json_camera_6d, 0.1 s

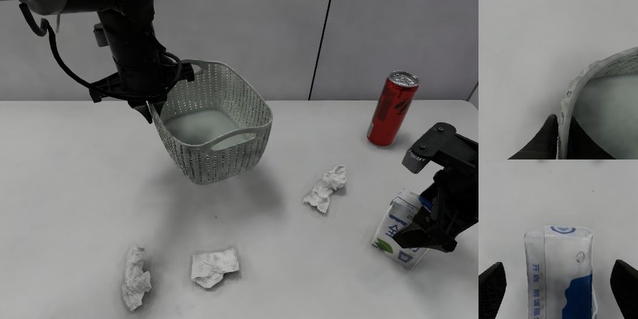R 246 83 450, -29 50 82, 67 -50 55, 77. L -141 -77 522, -5 51 86, 94 -27 22, 5. Camera 448, 1 -72 -70
{"right": {"position": [0.246, 0.083, 0.450], "rotation": [-0.684, -0.705, 0.188, 0.670, -0.503, 0.546], "gripper": 0.077}, "left": {"position": [-0.141, -0.077, 0.522], "rotation": [-0.346, -0.813, 0.469, 0.937, -0.274, 0.217], "gripper": 0.005}}

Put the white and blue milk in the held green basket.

{"right": {"position": [0.245, 0.083, 0.450], "rotation": [-0.684, -0.705, 0.188, 0.670, -0.503, 0.546], "gripper": 0.077}, "left": {"position": [-0.141, -0.077, 0.522], "rotation": [-0.346, -0.813, 0.469, 0.937, -0.274, 0.217], "gripper": 0.000}}
